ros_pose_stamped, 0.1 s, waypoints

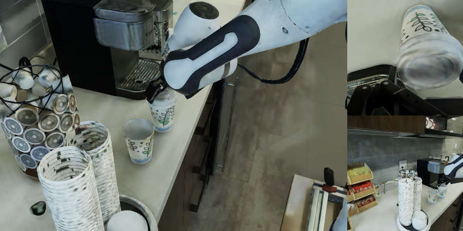R 586 -194 126, 40 -11 -91, 26 97 0, 87. Camera 206 526 763, 32 -68 -66, -91 -42 0
pose: {position: {x: 0.5859, y: -0.1942, z: 0.1265}, orientation: {x: 0.129, y: 0.968, z: -0.027, w: 0.212}}
gripper: {position: 0.0872}

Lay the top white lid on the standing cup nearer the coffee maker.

pose: {position: {x: 0.5794, y: -0.1923, z: 0.1695}, orientation: {x: 0.129, y: 0.968, z: -0.027, w: 0.212}}
gripper: {position: 0.0880}
